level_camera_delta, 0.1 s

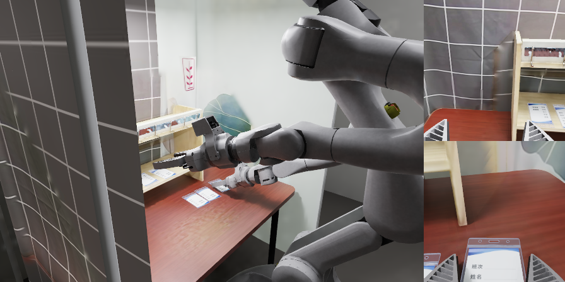R 41 652 1200, -50 51 70, 81 0 58, 74. L -130 336 752, -77 36 52, 57 2 82, 78. Camera 668, 0 34 94, 100 0 0

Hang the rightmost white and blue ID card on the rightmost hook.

R501498500500500500499 L500500500500500500501
